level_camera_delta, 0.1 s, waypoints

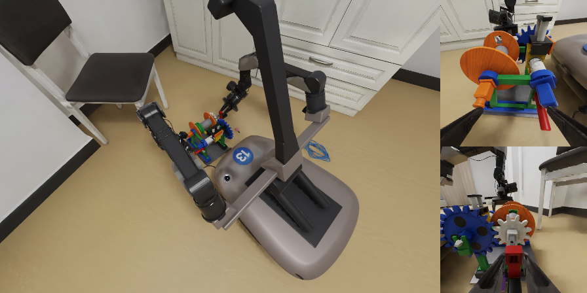R 15 873 802, -70 34 -63, -65 6 75, 22. L -164 871 570, 50 71 49, 70 0 -71, 95. Camera 1061, 0 85 53, 100 0 0

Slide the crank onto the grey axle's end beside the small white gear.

R498504492497500497478 L500500499501500500501
